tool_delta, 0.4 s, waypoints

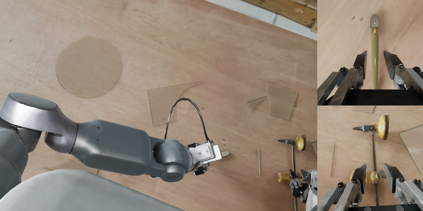R 429 1154 80, 1 81 59, 100 0 -1, 34. L 152 1173 123, 41 90 11, 26 0 -96, 31. Camera 1199, 0 97 25, 100 0 0

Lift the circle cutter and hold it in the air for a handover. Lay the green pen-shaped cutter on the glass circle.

R499500528500500501466 L498498511501499500469
